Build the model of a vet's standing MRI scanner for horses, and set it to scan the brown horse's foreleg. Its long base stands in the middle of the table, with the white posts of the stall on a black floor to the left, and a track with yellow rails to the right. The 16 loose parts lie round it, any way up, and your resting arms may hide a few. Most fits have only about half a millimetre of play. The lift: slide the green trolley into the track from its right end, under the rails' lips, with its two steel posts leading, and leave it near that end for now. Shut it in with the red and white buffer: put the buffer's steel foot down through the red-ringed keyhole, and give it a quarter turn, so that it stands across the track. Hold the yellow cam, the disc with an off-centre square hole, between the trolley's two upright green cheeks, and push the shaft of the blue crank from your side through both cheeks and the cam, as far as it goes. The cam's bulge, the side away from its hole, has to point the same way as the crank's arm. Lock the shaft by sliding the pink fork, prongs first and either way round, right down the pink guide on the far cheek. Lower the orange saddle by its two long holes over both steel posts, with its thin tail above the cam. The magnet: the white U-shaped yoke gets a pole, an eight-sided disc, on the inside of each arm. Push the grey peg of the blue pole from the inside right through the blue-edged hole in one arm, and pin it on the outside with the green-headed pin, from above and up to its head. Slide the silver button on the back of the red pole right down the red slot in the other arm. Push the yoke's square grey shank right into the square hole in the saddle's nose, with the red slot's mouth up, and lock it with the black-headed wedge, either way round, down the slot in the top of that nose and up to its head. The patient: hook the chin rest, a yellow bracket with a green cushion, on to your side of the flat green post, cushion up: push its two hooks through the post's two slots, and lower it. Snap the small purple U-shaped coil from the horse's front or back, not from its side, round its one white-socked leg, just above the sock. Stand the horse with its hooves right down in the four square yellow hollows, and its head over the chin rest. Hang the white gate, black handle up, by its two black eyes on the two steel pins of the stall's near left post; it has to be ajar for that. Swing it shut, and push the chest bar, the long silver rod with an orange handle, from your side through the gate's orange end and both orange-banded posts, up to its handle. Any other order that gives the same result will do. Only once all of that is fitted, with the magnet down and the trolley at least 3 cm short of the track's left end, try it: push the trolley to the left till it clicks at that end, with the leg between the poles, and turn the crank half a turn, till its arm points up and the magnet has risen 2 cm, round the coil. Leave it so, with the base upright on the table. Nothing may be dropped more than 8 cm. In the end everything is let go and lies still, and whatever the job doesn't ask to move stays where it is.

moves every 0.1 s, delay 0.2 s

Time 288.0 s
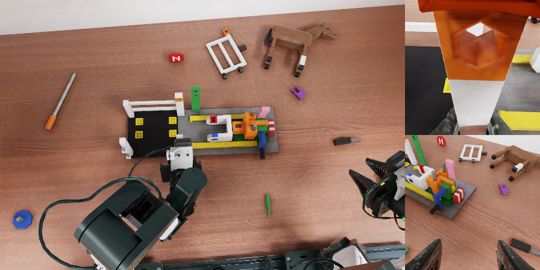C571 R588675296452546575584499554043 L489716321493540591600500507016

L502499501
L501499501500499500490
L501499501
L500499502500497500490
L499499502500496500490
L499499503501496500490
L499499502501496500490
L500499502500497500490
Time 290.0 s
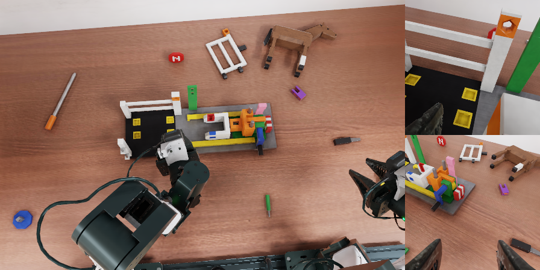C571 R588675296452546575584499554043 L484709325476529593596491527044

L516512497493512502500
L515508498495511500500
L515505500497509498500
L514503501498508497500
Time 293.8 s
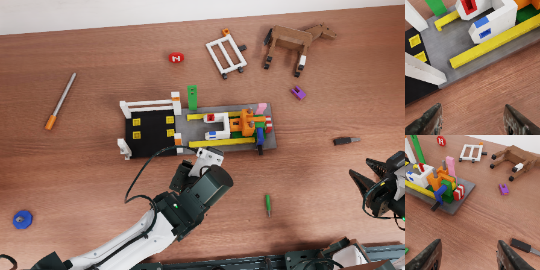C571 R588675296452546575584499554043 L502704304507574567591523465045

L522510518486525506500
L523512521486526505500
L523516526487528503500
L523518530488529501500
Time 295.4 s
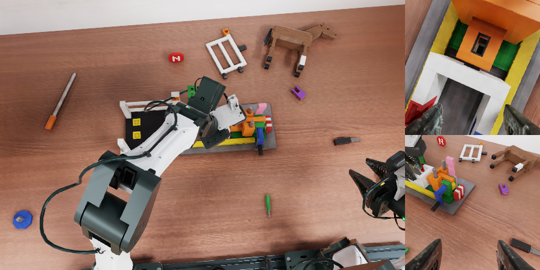C571 R588675296452546575584499554043 L516716331534590525546508411045

L501510507498506496460
L497511516501504497480
L493511523501500498486
L493511522501498499486
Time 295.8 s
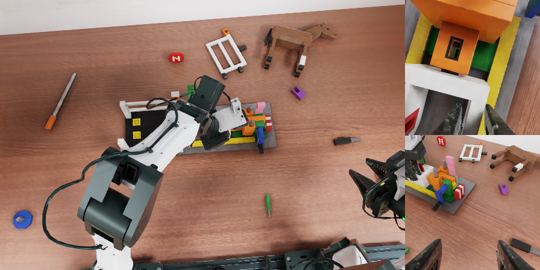C571 R588675296452546575584499554043 L518716328540590517536502407015

L493511519501496500487
L492511516500494500490
L491511515500493500490
L491511515500493500490
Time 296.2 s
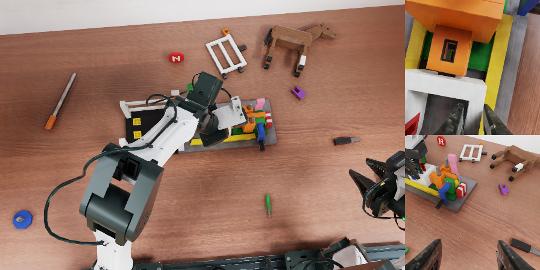C571 R588675296452546575584499554043 L519716330543589516532502405013

L491511515500493500490
L491511515500493500490
L491511515500493500490
L491511515500493500490
L491511515500493500490
L491511515500493500490
L491511515500493500490
L491511515500493500490
L500500500500500500490
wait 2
L497500503
L497500503499497500490
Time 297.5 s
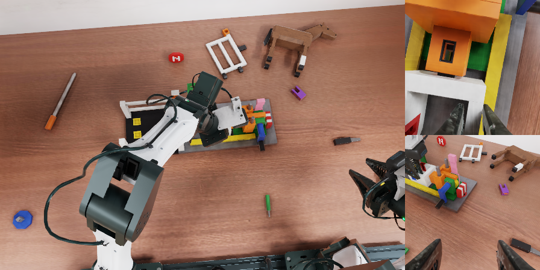C571 R588675296452546575584499554043 L519716330543589516530503405013

L498500503499497500515
L499500502499497500515
L499500502500498499511
L501500500
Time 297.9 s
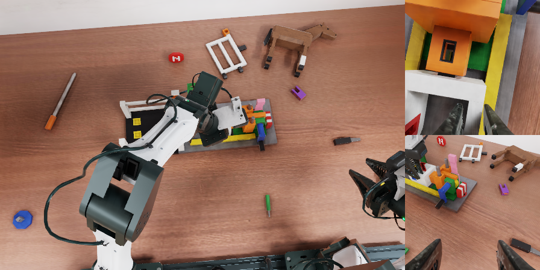C571 R588675296452546575584499554043 L518716330542589517531503405020

hold
L502500499
L501500499
L501500498
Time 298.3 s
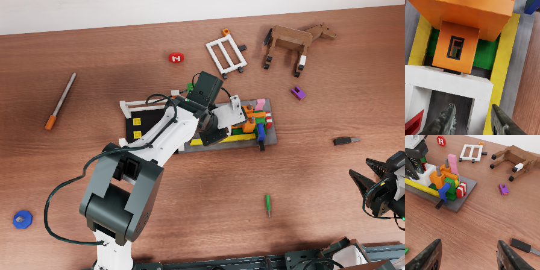C571 R588675296452546575584499554043 L518717331541589518534503406026

L497497498
L493493499
L491489499
L492484499
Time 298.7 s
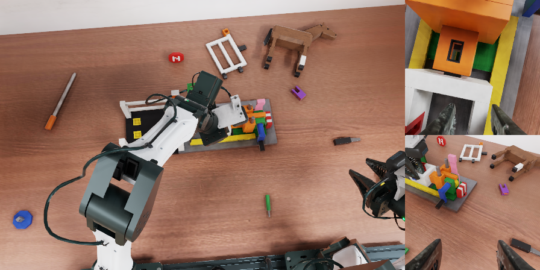C571 R588675296452546575584499554043 L518716331542589518533503406026

L494479500
L496475502
L498478507503501498487
L499482510503501498487
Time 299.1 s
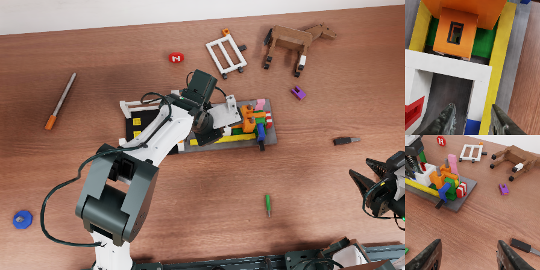C571 R588675296452546575584499554043 L515715330541590515532501405026

L500487510502501499494
L500490509501501499487
L500494510501501500487
L500498509
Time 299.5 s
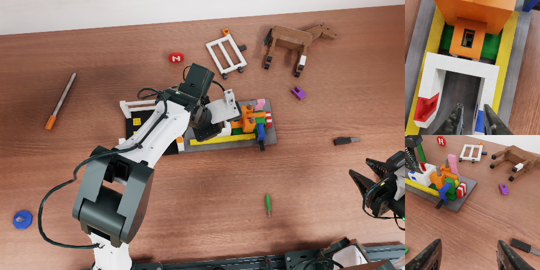C571 R588675296452546575584499554043 L514711332542589517532502405008

L500502505
L499506502
L499507500
L499507500
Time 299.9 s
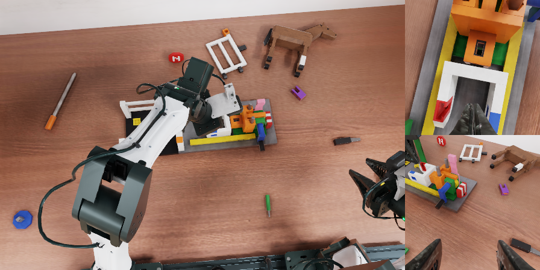C571 R588675296452546575584499554043 L515708335543588519532504405000

L499506500
L499506500
L499505500
L500503501
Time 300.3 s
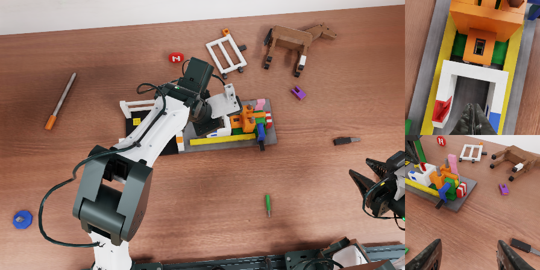C571 R588675296452546575584499554043 L514709335543589518532503405000

hold
hold
hold
hold
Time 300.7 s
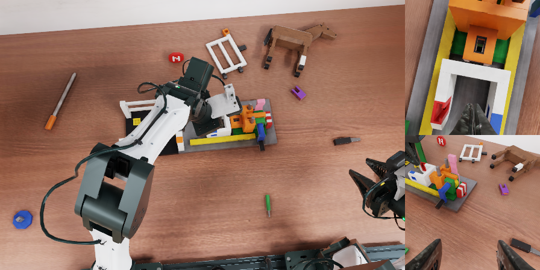C571 R588675296452546575584499554043 L514710335543589517532503405000

L501507502500496500500
L501513504500493500500
L501518504499491500500
L498522499497491502500
L497522495496492503500
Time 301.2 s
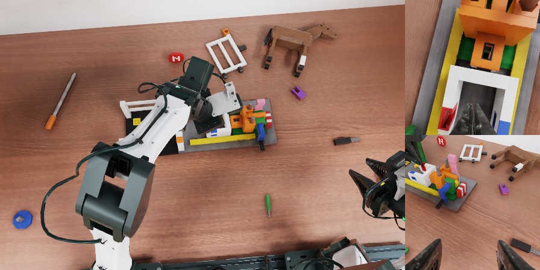C571 R588675296452546575584499554043 L515710337544588520534505406000

L497521494496493503500
L497519495497493502500
L497520494497493502500
L497520493497493503500
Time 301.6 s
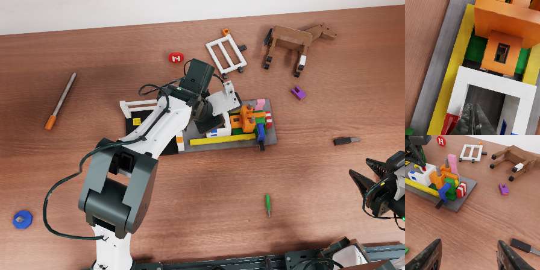C571 R588675296452546575584499554043 L515714339543588523540505408000

L497519493497494503500
L498516493497495503500
L498514492497496502500
L499512492498497502500
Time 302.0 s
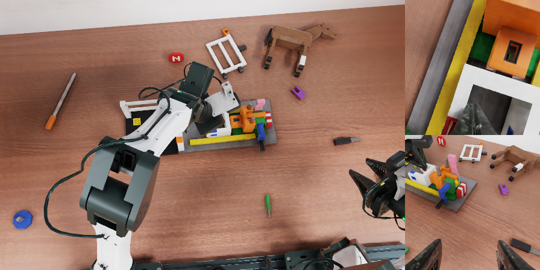C571 R588675296452546575584499554043 L515716340541588524543504410000

L499511492498498502500
L499511492498498503500
L499510492498498503500
L499508493498499502500
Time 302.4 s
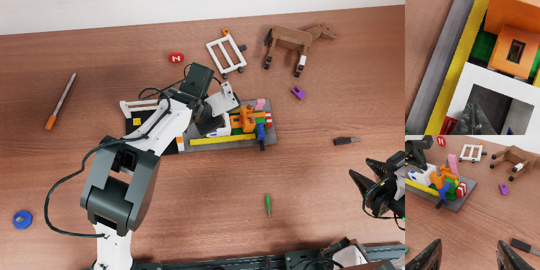C571 R588675296452546575584499554043 L514717340541588524545504411000

L500505495
L500502498
hold
hold
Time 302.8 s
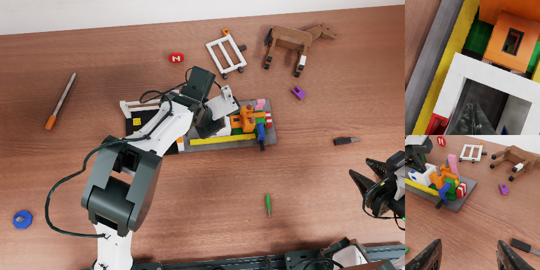C571 R588675296452546575584499554043 L514719338539589523546503411000

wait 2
L507499499500501499500
L514497499501502498500
L515496500501502497500
L513493502501502496500
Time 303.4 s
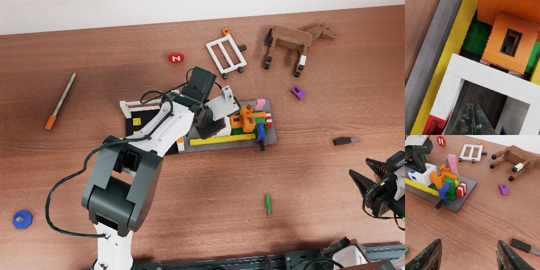C571 R588675296452546575584499554043 L515719337539589523545503411000

L512492503501502497500
L514492503501502497500
L514492504502502497500
L513492504501502497500
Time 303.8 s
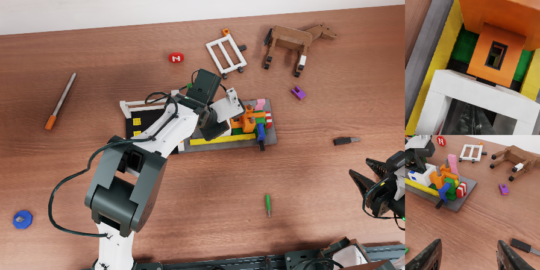C571 R588675296452546575584499554043 L518720337540589523544503410000

L515492504501502497500
L515491504501502497500
L514491503501502496500
L513490502501502496500
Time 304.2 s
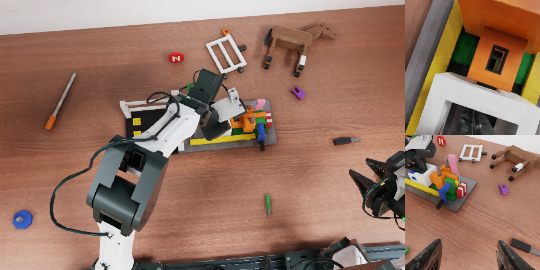C571 R588675296452546575584499554043 L518720337539589523544504410000

L513490502501502496500
L510492502501502497500
L508493501500501498500
L508493501
L505495501500501499500
L502496501499500500500
L502496501
L503496501
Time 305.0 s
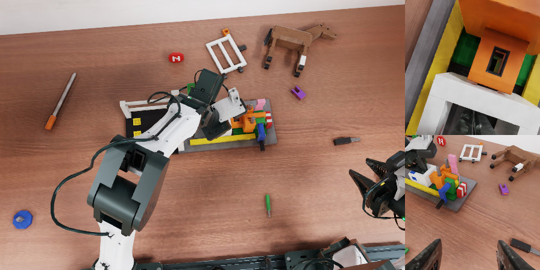C571 R588675296452546575584499554043 L518720337539589523545504411000

L503496501
L503496501
L503496502
L502496502
L502496502
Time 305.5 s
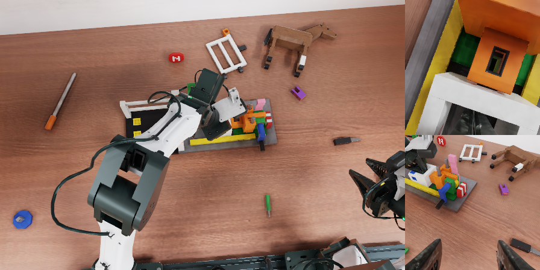C571 R588675296452546575584499554043 L518720337538590522545503411000

L502496502
L502496502
L501497501
L501498501
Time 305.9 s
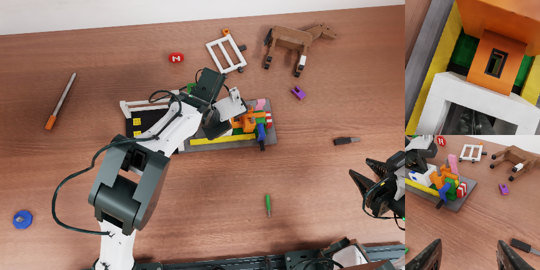C571 R588675296452546575584499554043 L519720337538590522545503411000

L501498501
L501498501
L501498501
L501498501
L501498501
L501498501
L501498501
L501498501
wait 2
R499509499495495497500 L494489499
R497518499490490493500 L487480497500498500500
R498525499486486490500 L480470496
R500527498484485487500 L475461498502497498500
R504524498485487487500 L468458501504496497540
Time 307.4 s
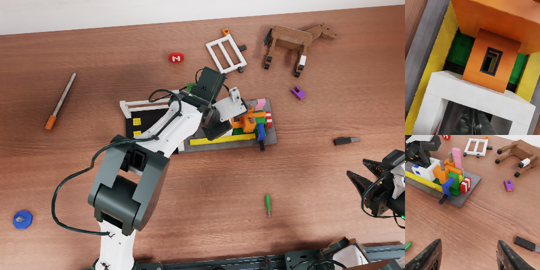C571 R587678296449551569581500559043 L518718336539590520544501410000

R505521498486488487500 L461460502505496496540
R506518498488490488500 L461466498504497497522
R507517499489490488500 L460472491503497498500
R507516500489490488500 L460476487502497499500
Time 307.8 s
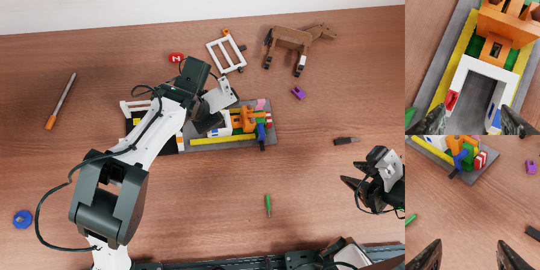C571 R586685296446565554571501571043 L512705337543587524548501412040

R508516500489490487500 L459476485502497498500
R509515500490491487500 L458475484503497498500
R509515501490491487500 L459475481503497498500
R510515502490491487500 L461476480503498498500
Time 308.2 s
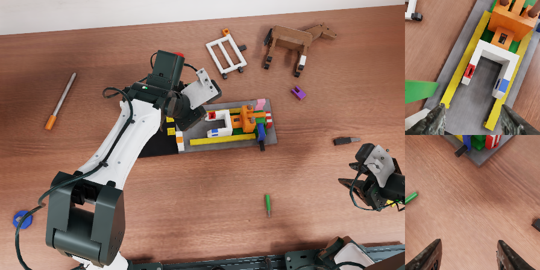C571 R587690296448575540562501578043 L502694336547583529552501415040

R510514503490491487500 L461479478503497498500
R511514503491491486500 L461481476503497498500
R511513503491491486500 L461483474503497498500
R512513504492491485500 L461486472503497498500
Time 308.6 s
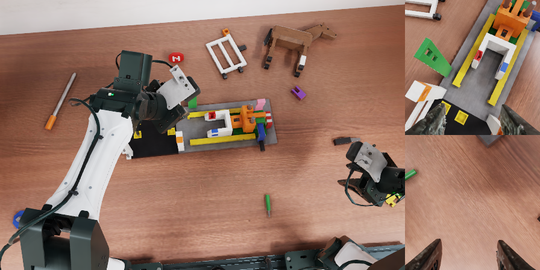C571 R588695296453584528553502585043 L491683332550579535556501417040

R512512505492491485500 L461489470503497498500
R513512506492492485500 L462492469503497498500
R513511507493492485500 L463495468502496498500
R513510507493492485500 L463499467502496498500
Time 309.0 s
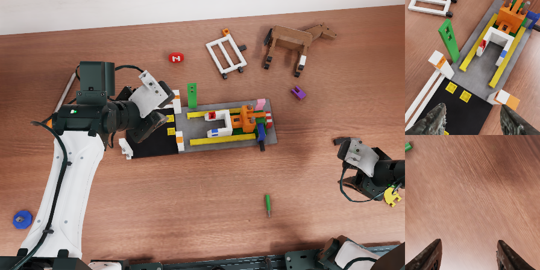C571 R589700297461591517544502590043 L479675325552575541561502420040

R513510508493491484500 L464502466502496498500
R513509510494491484500 L465505465502496498500
R513509510495491484500 L467507463502495498500
R513508511495492483500 L468509463502495498500
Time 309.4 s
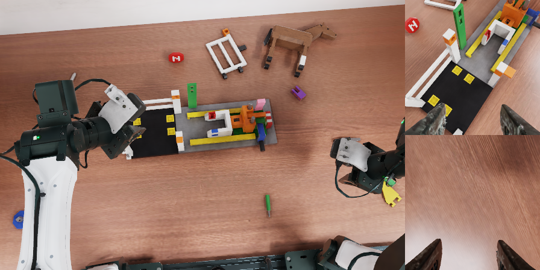C571 R591704299472596507535503594043 L467671317552571548567501425040

R513507512495492483500 L470512463503494497500
R513506513496492483500 L471514463504494496500
R513506514496492483500 L473515462503493496500
R512506516496491482500 L475514462506491495500
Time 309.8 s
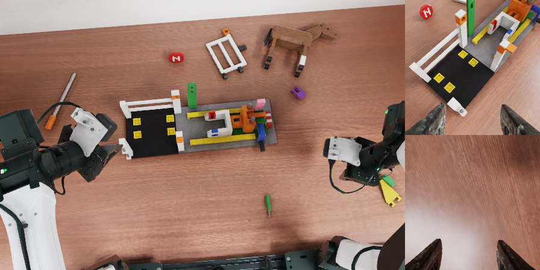C571 R592707302485599501525503597043 L456671306550567555574500433040

R512506518497490480500 L477514462508490495500
R512504516498492482500 L484513469508492496500
R511502518498492481500 L487511472510491497500
R511502522499490479500 L487510471511489497500
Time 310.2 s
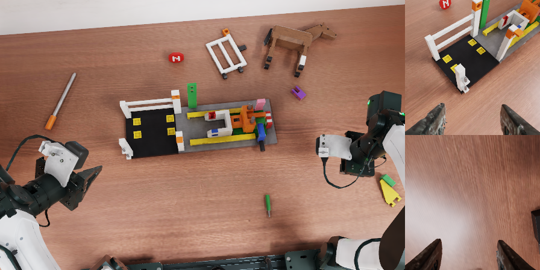C571 R593710306499600497514503599043 L446673295545561565584497445040

R508502527500488476500 L488509471512486498500
R508502527500488475500 L489507475514485500500
R506500527501489476500 L496506484511491501500
R506498525501491477500 L502506492507497502500
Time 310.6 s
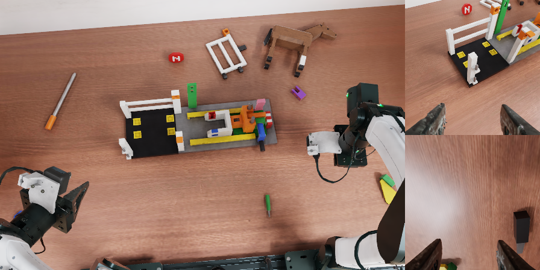C571 R593712312517598497502502600043 L439674286535551578592497461040

R506496522502493480500 L505507496503501501500
R505495520503494483500 L506509495
R505494517503496485500 L506510495
R503494516503496487500 L505510495
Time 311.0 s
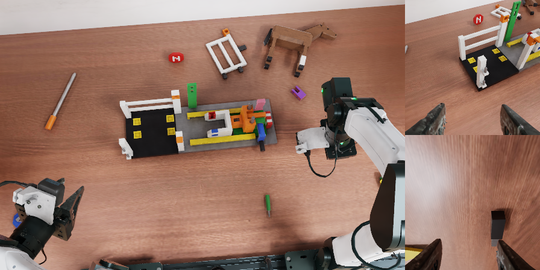C571 R592714318534594501491503600043 L437673284530545584594502465040

R502495516503496488500 L504508496
R501495516503496489500 L503505497
R501496515503496489500 L502503498
R502496513503497491500 L501502499
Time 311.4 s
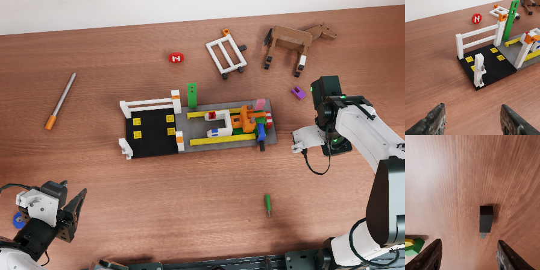C571 R592713321543590504486502599043 L439675284531545584594501465040

R503495510502499493500 L500502499
R503495509502500494500
R502495508502500495500
R502496506502499495500
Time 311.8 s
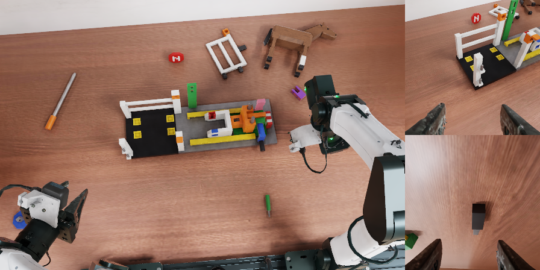C571 R592713323547588506483502599043 L439675283531545584594501465040

R502496506501499496500
R502497506501499496500
R502497505501500497500
R501498503
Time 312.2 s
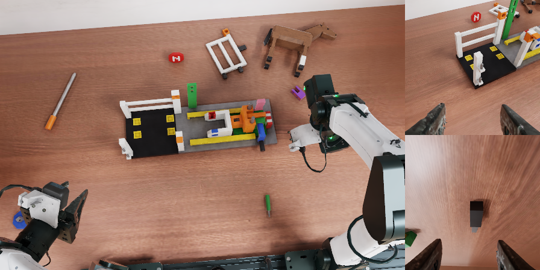C571 R592713324548587507483501599043 L439675283531545584594501465040

R501499502
hold
hold
hold
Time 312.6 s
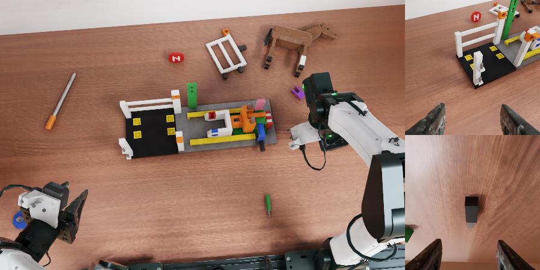C571 R592712325550586508483501599043 L439675283531545584594501465040

hold
R506510500
R512519501
R513519498
R515522489495500500500
R514523489495499500500
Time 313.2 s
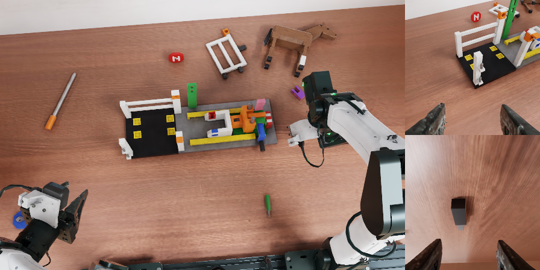C571 R593714329550586511483496599043 L439675283531545584594501465040

R512520488495499500500
R511519487494499500500
R510518488495499500500
R510517489495499500500
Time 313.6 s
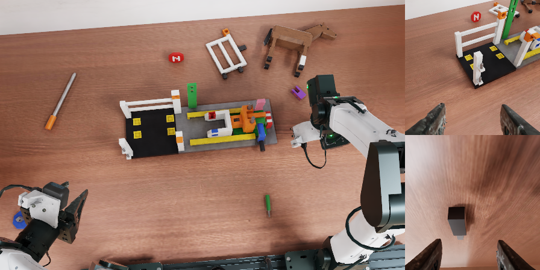C571 R596719329550586511484497599043 L439675283531545584594501465040

R509516487495499500500
R509515488495499500500
R509514488495500501500
R509515488495500501500
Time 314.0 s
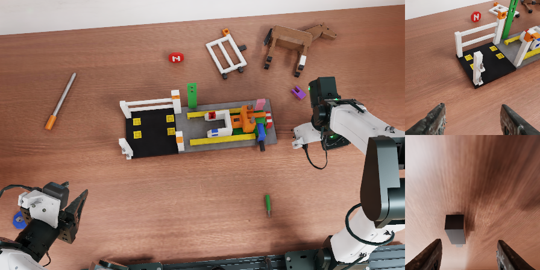C571 R597722329550586511483497599043 L439675283531545584594501465040

R508515488496500501500
R506513488496499501500
R505511487495499501500
R504511486495500501500
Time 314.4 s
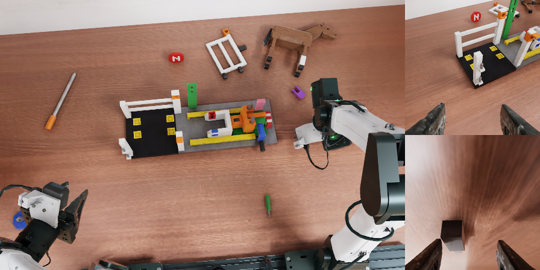C571 R599724330551586511483497599043 L439675283531545584594501465040

R504511486495500501488
R504511486495500501488
R504511486495500501494
R502507490497500502500
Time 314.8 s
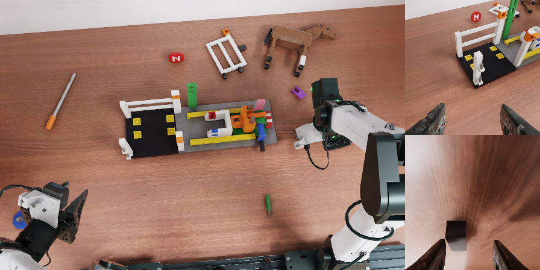C571 R599724330551585511483498599034 L439675283531545584594501465040

R500503496
hold
R499499500500499501491
R500499500500500500491
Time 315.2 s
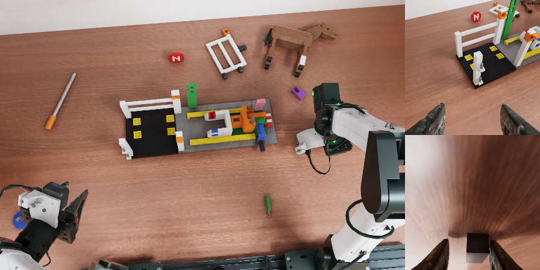C571 R600727327550586507483501599031 L439675283531545584594501465040

hold
hold
hold
hold
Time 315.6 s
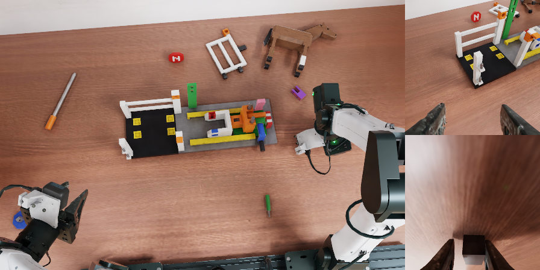C571 R600727326550586507483502598023 L439675283531545584594501465040

R500498500501500500484
R500498500501500500484
R500498500501500500491
R500498500501500500491
R500499500500500500491
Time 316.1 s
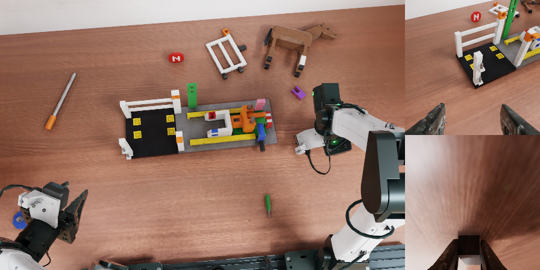C571 R600727326550586508483501598016 L439675283531545584594501465040

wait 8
R500498501
R500499501
R500499502
R500499502
R500499501
R500499502
R500499502
R499488500
R498478498499500501490
R490471507505502501490
R483470520513505502490
R475472526518509503490
R468474527520512504490
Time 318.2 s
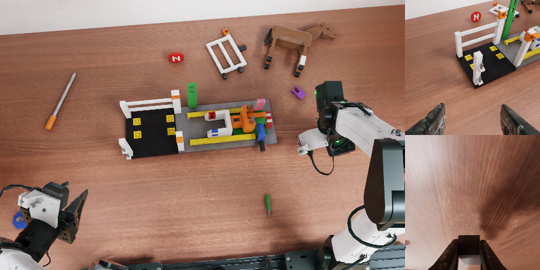C571 R600721325549587506484502599016 L439675283531545584594501465040

R466474526522514506490
R465474525523515507490
R464472523522515508490
R463472522522516509490
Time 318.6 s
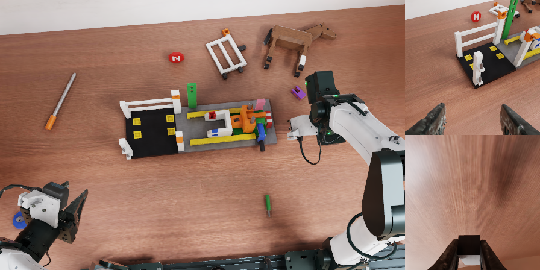C571 R591713332547586518494483598016 L439675283531545584594501465040

R463471520522516511490
R462470518522516512490
R461469516522515513490
R460469515521515514490
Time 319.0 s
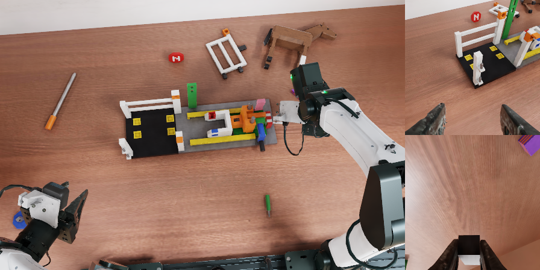C571 R581705337544585528509464593016 L439675283531545584594501465040

R460469513520515515490
R460468511520515516490
R460468509520515518490
R460468507519515518490
